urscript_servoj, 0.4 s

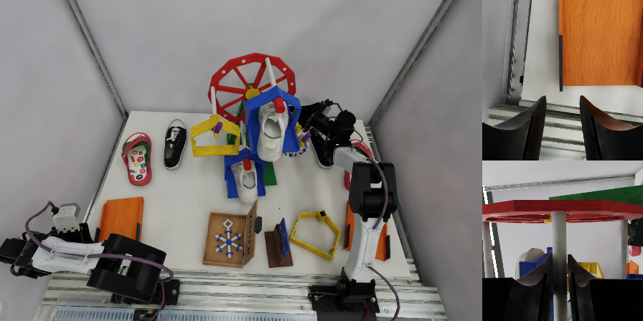R joints 1 127 87 51 -50 107, 554 -136 265, 60 79 13, -3 19 -98, 14. L joints 81 64 43 -55 37 67, 108 493 99, 63 9 -77, 16 -99 2, 35. Camera -127 33 931, 57 0 -82, 3 -100 3
servoj([0.0213, 2.2129, 1.5223, 0.8956, -0.8715, 1.8722]) # right
rq_move(214) # right
servoj([1.4075, 1.1170, 0.7564, -0.9662, 0.6432, 1.1677]) # left
rq_move(151) # left

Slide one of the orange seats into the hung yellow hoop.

servoj([0.0299, 2.2231, 1.5058, 0.8888, -0.8719, 1.8465]) # right
rq_move(255) # right
servoj([1.4082, 1.1338, 0.6831, -0.8733, 0.6345, 1.1707]) # left
